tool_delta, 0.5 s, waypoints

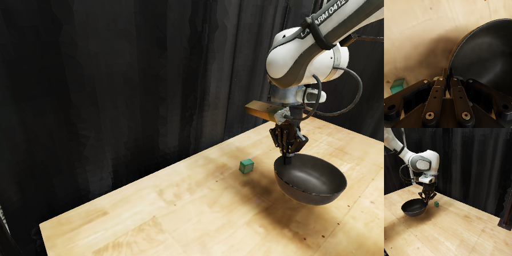R 289 384 545, 12 96 -24, 30 -27 -92, 5. Camera 484, 2 47 88, 100 -5 0

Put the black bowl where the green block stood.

R585503509502497497495
